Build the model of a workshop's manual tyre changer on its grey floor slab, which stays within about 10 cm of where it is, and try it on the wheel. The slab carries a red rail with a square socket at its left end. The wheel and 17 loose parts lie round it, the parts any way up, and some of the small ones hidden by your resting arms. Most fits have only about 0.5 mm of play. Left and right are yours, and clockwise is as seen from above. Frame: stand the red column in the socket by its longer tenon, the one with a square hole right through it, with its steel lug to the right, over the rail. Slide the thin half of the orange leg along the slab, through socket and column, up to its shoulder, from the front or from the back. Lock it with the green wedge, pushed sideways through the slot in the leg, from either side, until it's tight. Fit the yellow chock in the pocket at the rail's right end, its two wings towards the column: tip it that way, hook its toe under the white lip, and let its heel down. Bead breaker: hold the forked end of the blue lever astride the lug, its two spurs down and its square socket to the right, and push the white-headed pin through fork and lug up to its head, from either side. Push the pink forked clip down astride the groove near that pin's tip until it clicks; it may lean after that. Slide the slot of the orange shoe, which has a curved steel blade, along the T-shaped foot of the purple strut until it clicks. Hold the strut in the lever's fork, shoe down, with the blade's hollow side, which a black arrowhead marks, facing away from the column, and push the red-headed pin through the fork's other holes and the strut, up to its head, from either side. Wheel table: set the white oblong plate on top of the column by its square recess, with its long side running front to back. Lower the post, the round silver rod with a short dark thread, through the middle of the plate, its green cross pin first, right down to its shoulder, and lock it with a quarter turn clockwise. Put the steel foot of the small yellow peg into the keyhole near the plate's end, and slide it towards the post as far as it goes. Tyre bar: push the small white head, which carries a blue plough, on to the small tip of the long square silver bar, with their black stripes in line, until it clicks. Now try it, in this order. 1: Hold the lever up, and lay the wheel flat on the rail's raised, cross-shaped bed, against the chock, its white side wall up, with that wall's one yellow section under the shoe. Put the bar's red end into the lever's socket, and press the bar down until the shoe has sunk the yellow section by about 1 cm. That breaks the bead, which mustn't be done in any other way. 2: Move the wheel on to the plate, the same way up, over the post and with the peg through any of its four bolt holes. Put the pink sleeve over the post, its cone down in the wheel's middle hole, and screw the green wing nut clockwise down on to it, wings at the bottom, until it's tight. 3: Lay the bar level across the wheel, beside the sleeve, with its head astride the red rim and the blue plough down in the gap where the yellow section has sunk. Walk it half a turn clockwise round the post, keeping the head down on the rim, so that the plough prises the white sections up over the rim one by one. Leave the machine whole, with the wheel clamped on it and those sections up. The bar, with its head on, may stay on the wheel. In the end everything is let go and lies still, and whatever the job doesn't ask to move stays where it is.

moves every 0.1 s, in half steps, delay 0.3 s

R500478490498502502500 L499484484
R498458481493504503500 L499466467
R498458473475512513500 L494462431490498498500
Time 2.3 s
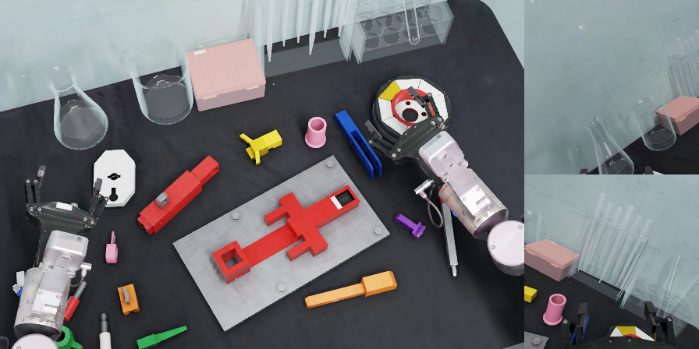C564 R548738392447507584577464552070e620715267 L435736364506507600593536492069e430713220

R499468467456520523500 L496466405478498497500
R494472462451522526500 L501474392470498498500
R492474463453524527500 L504478388466498495500
R492478463451522528500 L508486387460498493500
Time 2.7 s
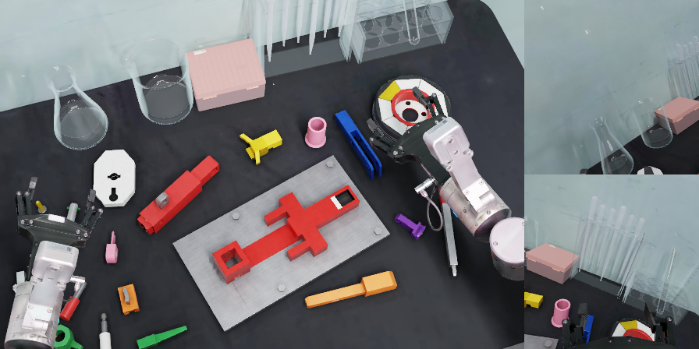C564 R548732388454520586585481550070e620716264 L434730352505515599594533491069e424707209

R492480461451520528500 L510490388456498495500
R495476464451520528500 L514496397450498493500
R492476461451520528500 L515502403446496492500
R492478459449518528500 L516504426446496492500
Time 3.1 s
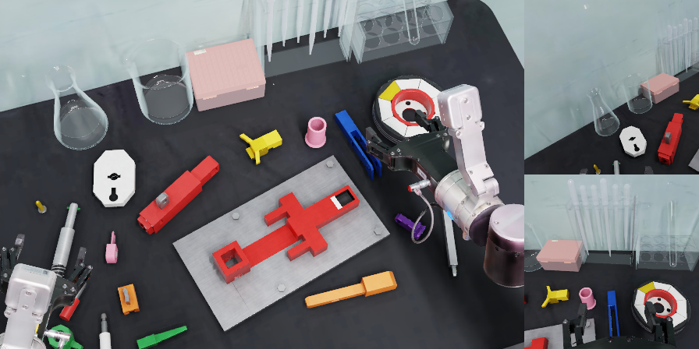C564 R547730379462546581593514535070e610721261 L435727329504542591596524485069e416694194

R488482452447516529500e416504537 L518508447446496492500
R492490433447508519500 L515504479448496493500
R490502404438498511500e699404582 L518506500451496491500e447458622
R498522385456484478500e737366586 L507504514458496495500e442420616
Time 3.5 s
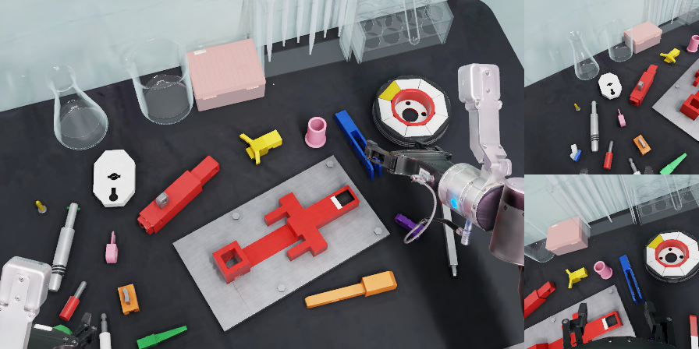C564 R546728370461566565590541513070e598724265 L438731310505577564598509482069e412686196

R513544372470472449500e715340585 L495506513459496499500e454416607
R528550400498470432500e640350573 L483498513477496503500e474440564
R523530450522472437500 L483492513493498505500e486460526
R503510476524476454500 L489494506
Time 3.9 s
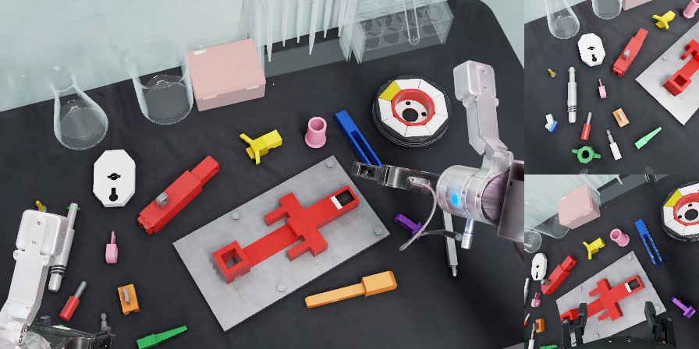C564 R541729352461581543592538512070e616710277 L444734310511592538598496483069e405681212

R502504490520482465500 L496498501
R502498498510492482500
R502496502505498495500e503472515
R502496502
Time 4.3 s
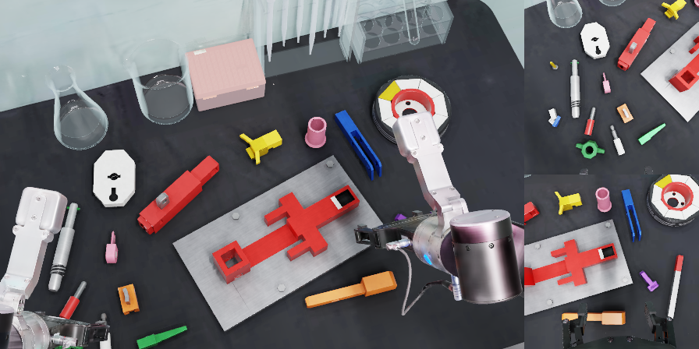C564 R544734345483585550596501530070e630689289 L441733311509593535599497484069e403674218

hold
hold
hold
hold
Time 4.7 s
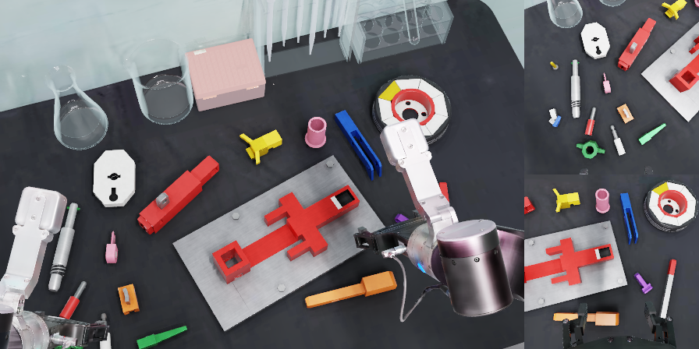C564 R544734345485584552595498531070e631684292 L441733311509593535599497484069e403674218

L506508520509512496475
L514516540518524494475
L531534564518530492484
L542544589519532488500e509520551
L549550603519534488500e511516570
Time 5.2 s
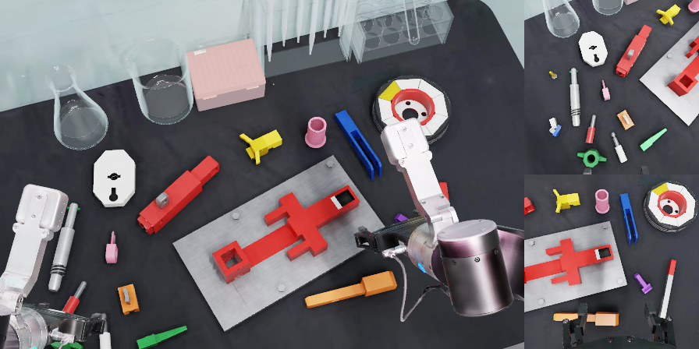C564 R544734345485584552595498530070e631684292 L442734316513590541597498474047e403676220

L537546604520532492500
L543546603520530492500
L542550601518528492500
L546554600516528491500
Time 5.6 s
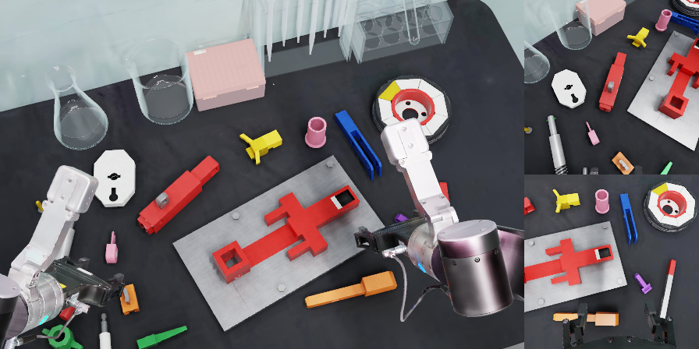C564 R544734345485584552595498530070e631684292 L450744336531581549587497451045e407682230

L542560599516526493500
L537556574511516494500
L529552547505506497500
L516530522
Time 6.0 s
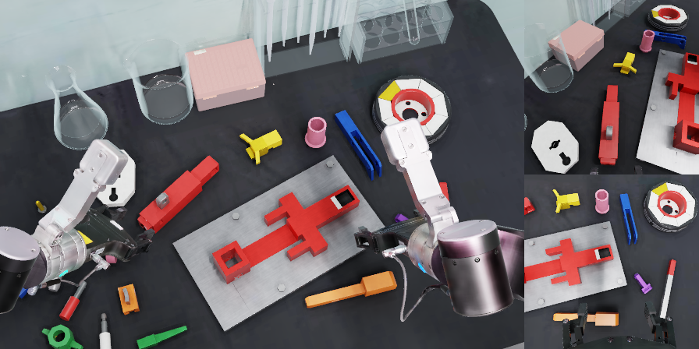C564 R544734345485584552595498530070e631684292 L457753354544573552577500436045e413687244

L509510506
L503500503
L504500501
L506500501
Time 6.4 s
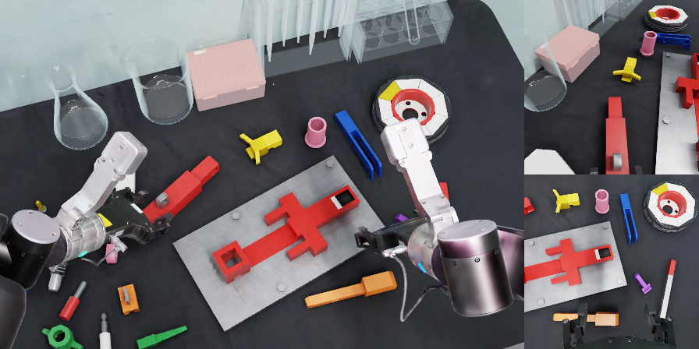C564 R544734345485584552595498530070e631684292 L461761363547571553573501432045e420691253

L504500501
hold
hold
hold
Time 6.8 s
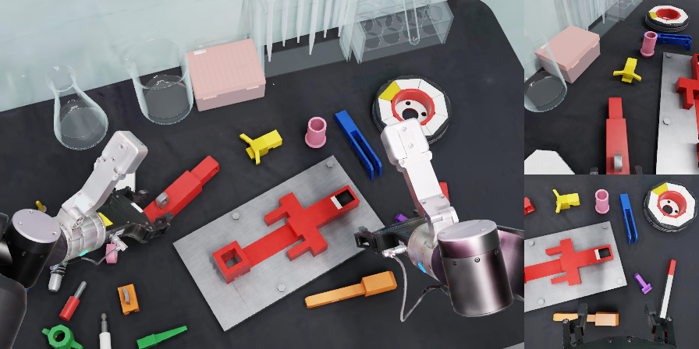C564 R544734345485584552595498530070e631684292 L462761363548571553573501432045e421691254

hold
L512516509
L523530515500502500500
L524528513
L512518511
L508512510
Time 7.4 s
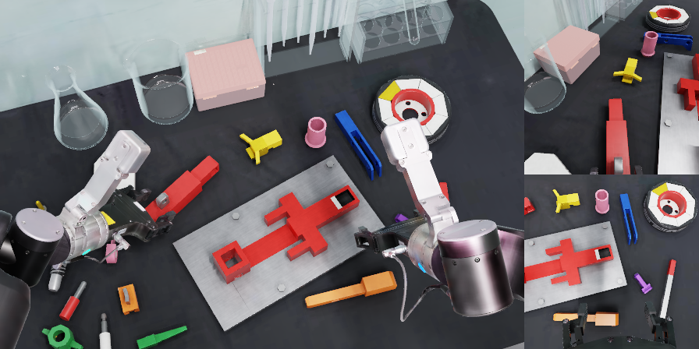C564 R544734345485584552595498530070e631684292 L464764365548570552573501432045e423692255

L509514508
L505508503498500500460
L502504500498500500460
L498500500500500500469
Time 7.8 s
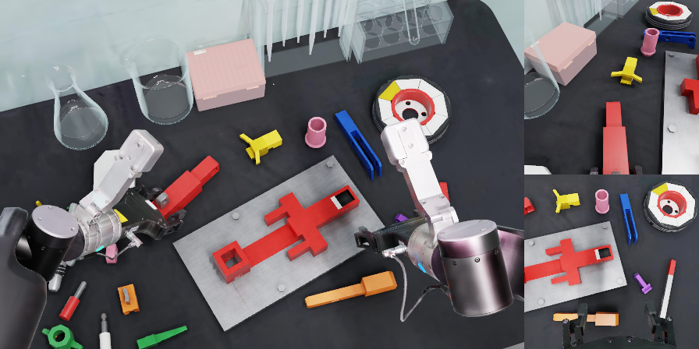C564 R544734345485584552595498530070e631684292 L466767366548570552573501431045e426693258

L500502500500500500471
L500502500500500500471
L498500500500500500471
L500490500
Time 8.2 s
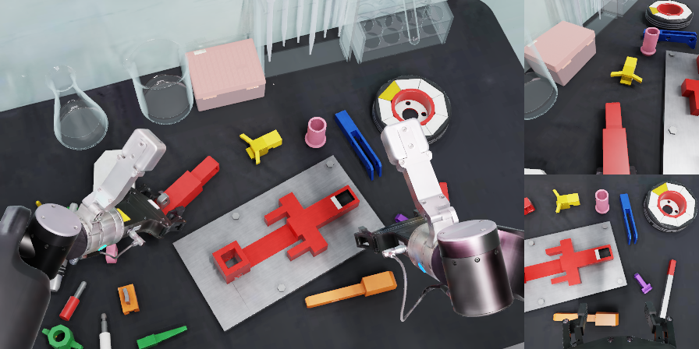C564 R544734345485584552595498530070e631684292 L467767367548571552573501431030e426693259

L500480500
L500448502
L497420503
L496438507
L499474506
hold
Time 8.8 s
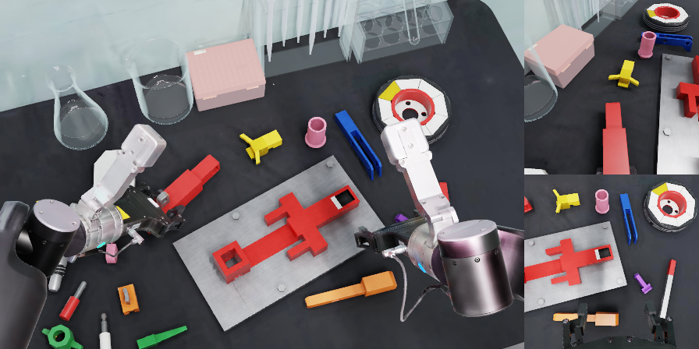C564 R544734345485584552595498530070e631684292 L467762366548571551572500431030e425692258

hold
R497498503508488493472 L506472499498494500490
R493498505517478489472 L515446499498488500490
R482496506528466484482 L534418501498468502490
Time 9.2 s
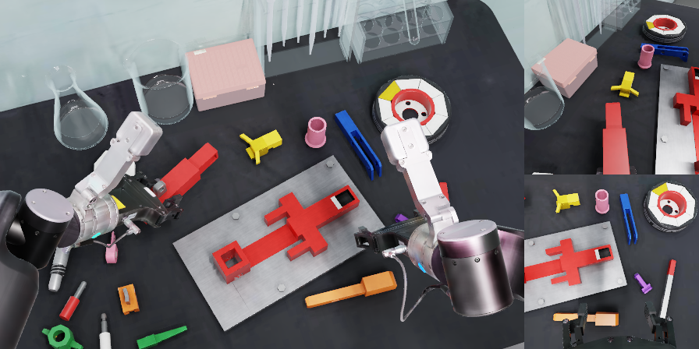C564 R544734345485584552595498530070e631684292 L466756367548571552572501431030e422690257

R472496508536456477500e501488504 L547406498491448504490
R463498508534454477500e496490509 L578404490484450497490
R460494514536454477500 L594406492482456490490
R458492515536454477500 L600426493474490480490
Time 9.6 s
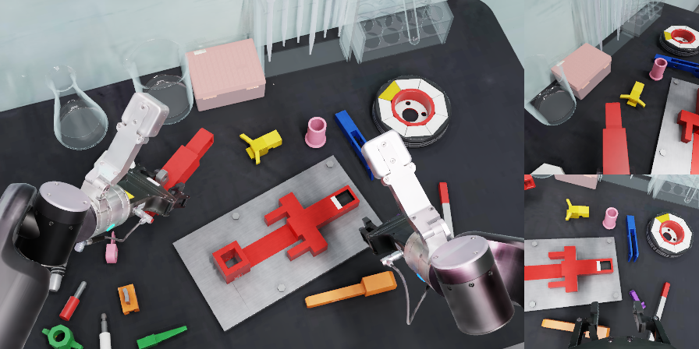C564 R540732348480574565584479550042e631683292 L470744366531576558588500452030e424691257

R454494513536454475500 L594440490462516475490e496390585
R453492518538456475500 L553454503471524483490e484372574
R451494520536456477500 L503476515483522494490
R450494524536454477500 L488498510490512498490
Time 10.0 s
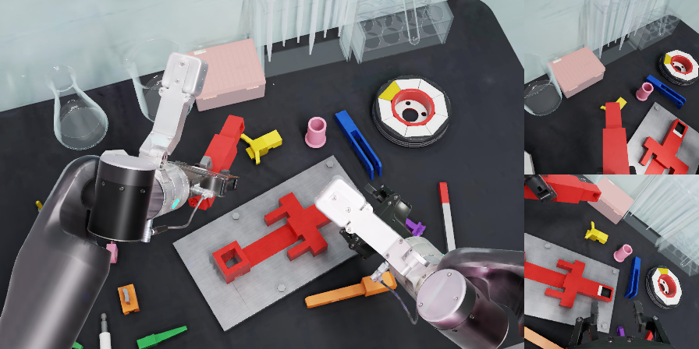C564 R531729352467558575558450564042e631680294 L491731362538582542590477463030e431691264

R449492526538454475500 L492498507
R447492529538456475500 Le491472504
R444492531538456477500 Le489466504
R439496538538456477500 L489498504
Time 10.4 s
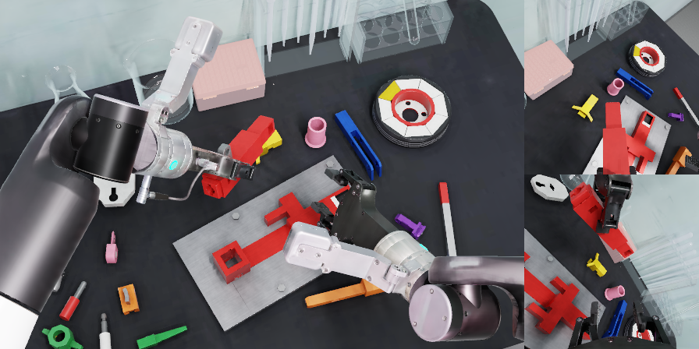C564 R520727356449544574525425561042e628675298 L491728364544584532585471456030e430676273

R435500543538456475500
R441506545526474485500
R451512547511490494500e452514524 Le489460504
R468510524 Le491462504
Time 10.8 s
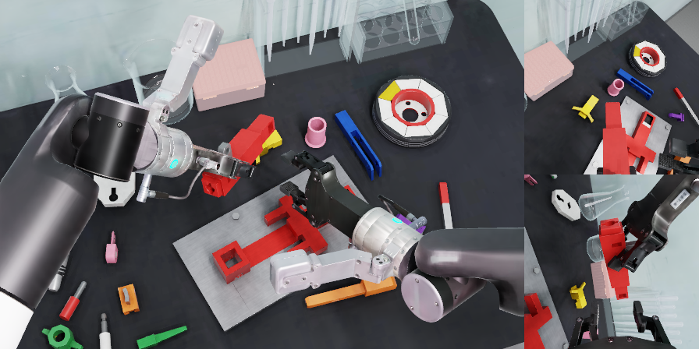C564 R506726362431534565493409540042e622671304 L491728364544584532585472456030e429673273

R490504508 L491498502
hold
L502502498
hold
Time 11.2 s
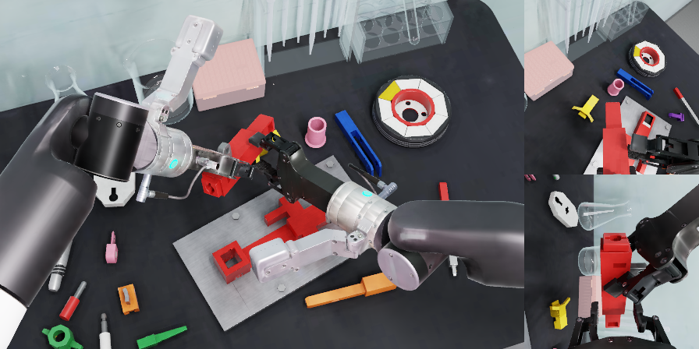C564 R500727368429532563489407535042e616671308 L491728364544584532585472456030e428669273

hold
hold
hold
hold
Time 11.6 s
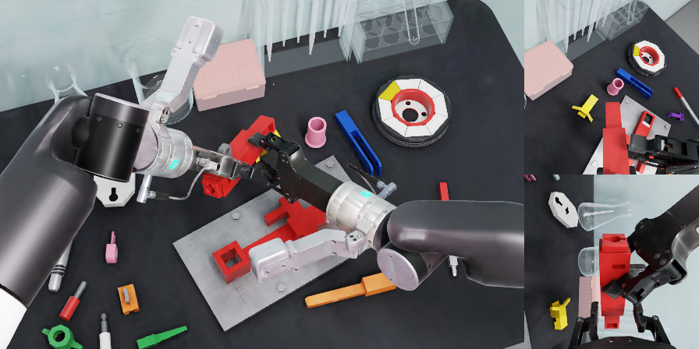C564 R500727368429532563489407535042e616671308 L491728364544584532585472456030e428669273

hold
R494506507498502498500
R489510514
R490504508
R490506506
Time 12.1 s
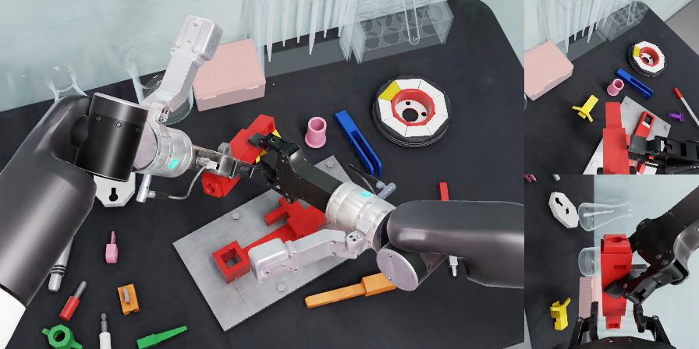C564 R500727368430533563489407535042e615671308 L491728364544584532585472456030e428669274

R490508508498500500500
R490508508
R490504510
R488506508
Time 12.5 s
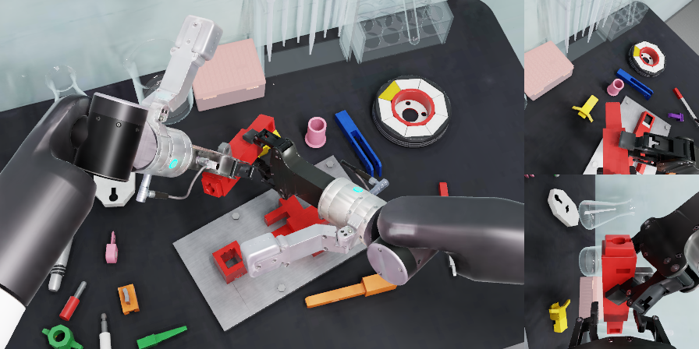C564 R498729370431533564488407536042e613672309 L491728364544584532585472456030e428669274

R488506508
R491504504
R495500503498500500460
R498500500498500500460
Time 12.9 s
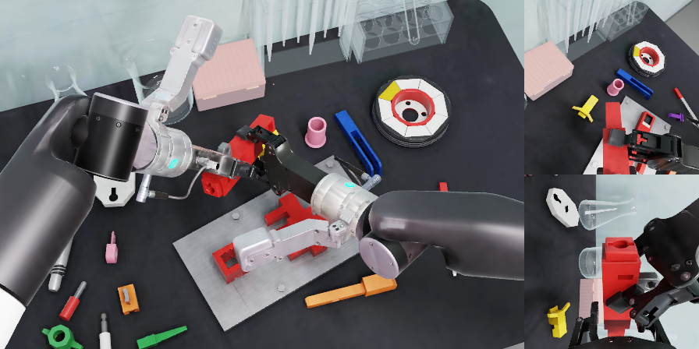C564 R496730372431534564488408536042e610672310 L491728364544584532585472456030e428669274

R500500500500500500471
R500500500500500500471
R500500500500500500471
hold
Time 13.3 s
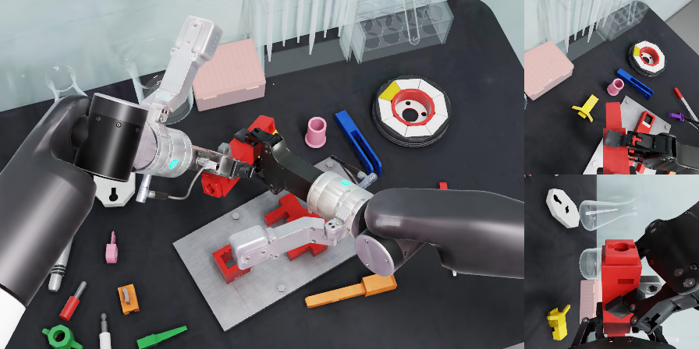C564 R495730373431534563488408537030e609673310 L491728364544584532585472456030e428669273

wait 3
L502500500502500500514
L502500500502500500509
L500500498500500500507
L499506496
L498506498
L500504498
L495496495
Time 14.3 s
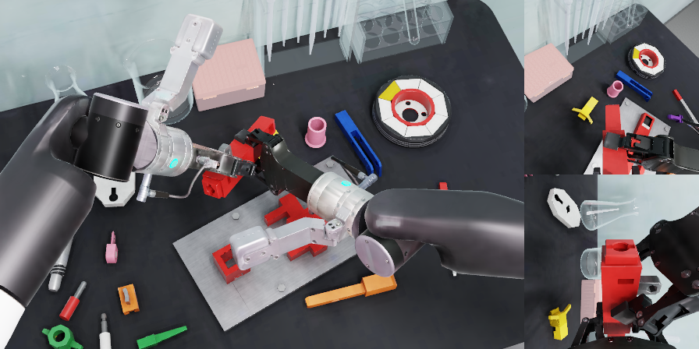C564 R495731373431535563488408537030e609673310 L491727364544583533585472456038e427669273

L491488492
L488476491
L485466493e481458494
L485464493e481448492
L479466493
L489478496
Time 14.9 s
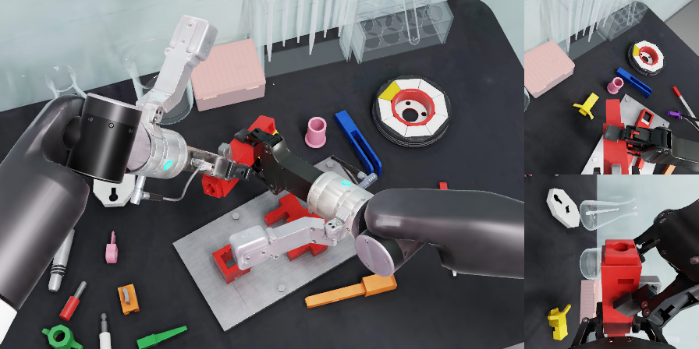C564 R495731373431535563488408537030e609673310 L490724362545583531585470456038e425666272

L496492499
hold
hold
R501500484494504507490 L485486483
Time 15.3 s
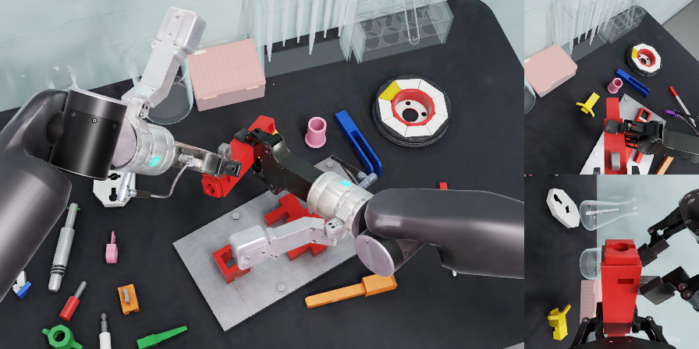C564 R495731373431535563488408537030e610673310 L487720361544584532585472456038e422661270

R504500470489508514490 L470472467500502498500
R501506459478516526490 L445474441501502488500
R499508459471524539490 L433484420501504478500e427480404
R494512454468526544490 L421508411501502476500e430486391
R494518454466526542490 L419520411501502478500
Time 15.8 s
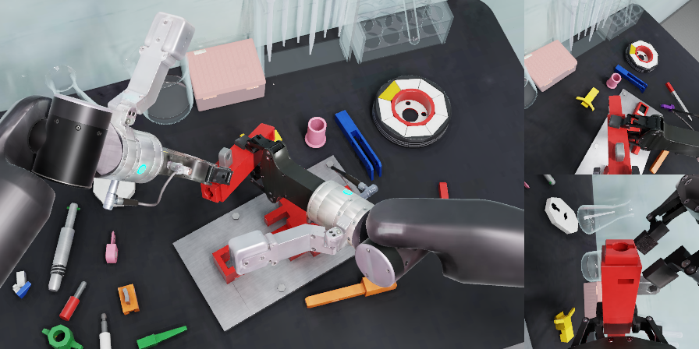C564 R495730369432532566501411545030e611677308 L483716354548582531583468454038e416660262

R490518453466526542490 L427532411499504475500
R488516452466526544490 L429542411499504475500
R488516452466524544490 L431552411499504475500
R487516454466524544490 L433558414498504473500
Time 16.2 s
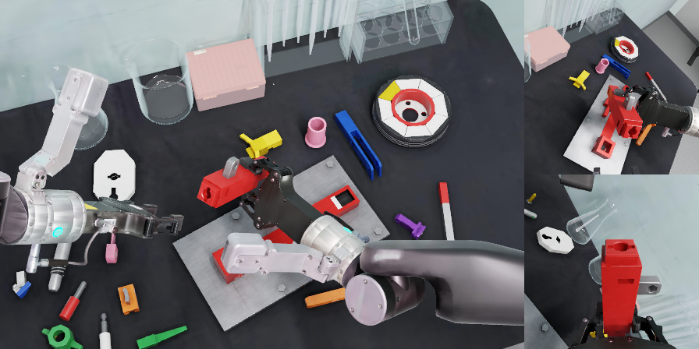C564 R494731361436527572534426558030e611688303 L470718338562572530575456451038e405659245

R487518456466526544490e480572449 L445554435497502475500
R487520454468526544490e475572444 L457548454499502477500
R489528455466526544490 L479528475499502487500
R489532457466526544490 L490516492
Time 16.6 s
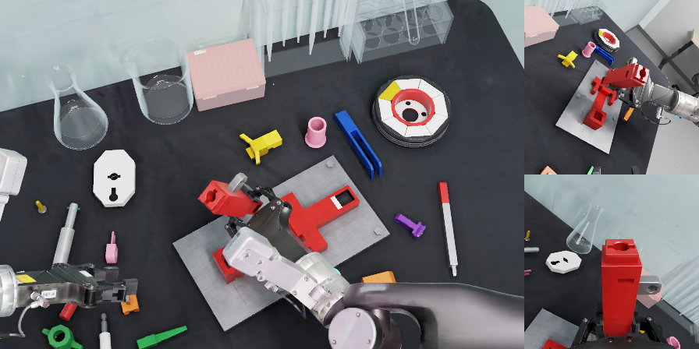C564 R492734352443524578568461562030e608702295 L456728320578557527561441448038e401661230

R490538469477518530490
R493548476486508515490
R500532490492504507490
R499512494
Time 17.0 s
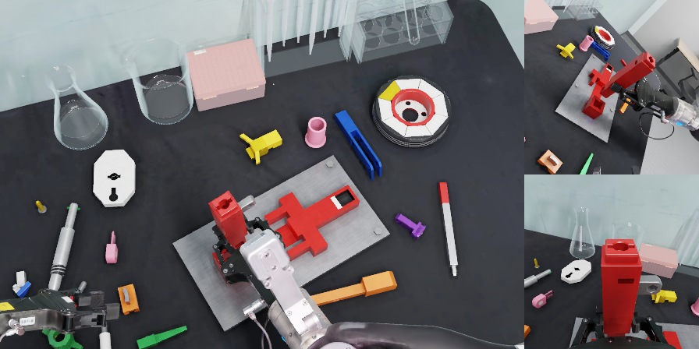C564 R490739345449525582584496553030e603713286 L453731317581553526558437448038e401662228

hold
hold
R498504498
R498506500
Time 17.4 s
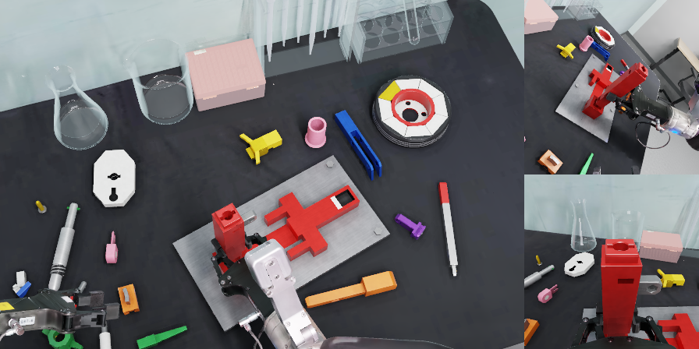C564 R490743344450527583586500552030e602715283 L453731317581552526558437448038e401662228

R498506500
R498504498
R498504498
R498506498
R498506498
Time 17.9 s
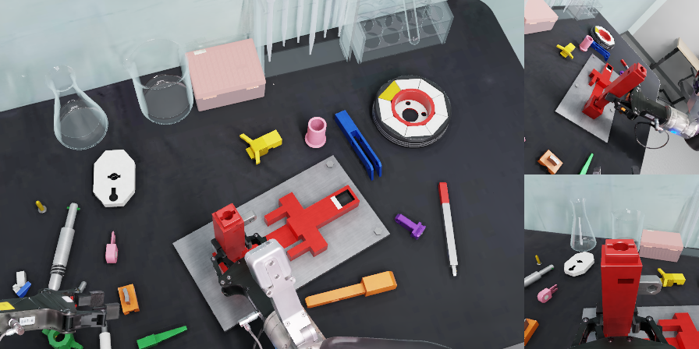C564 R490744344450527583586500552030e601715283 L453731317581552526558437448038e401662228

R498506498
R498504498
R498504498
R498510498
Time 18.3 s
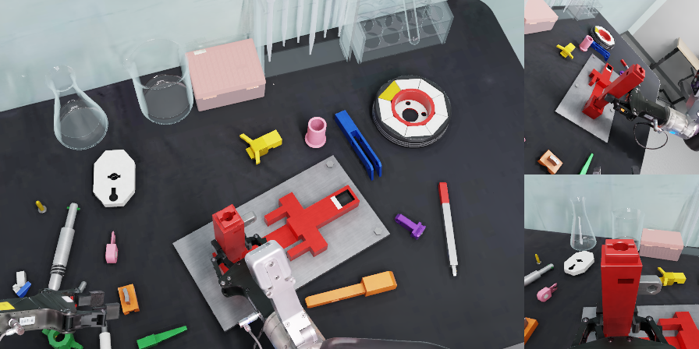C564 R490745344450527583586500552030e601716283 L453731317581552526558437448038e401662228

R498514498
R498514498
R500512498
R500514498
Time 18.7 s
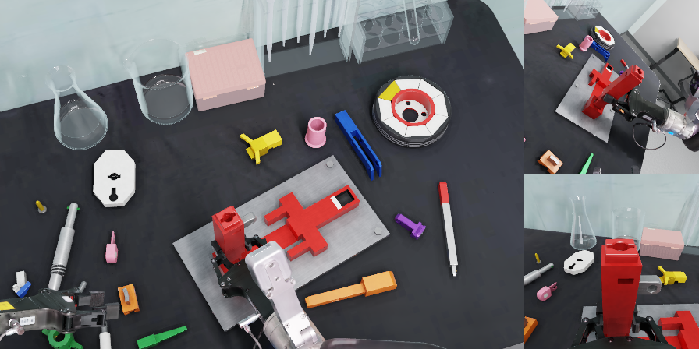C564 R490746344450527582586500552030e601716282 L453731317581552526558437448038e401662228

R500512498
R500514498
R500516498
R500514498
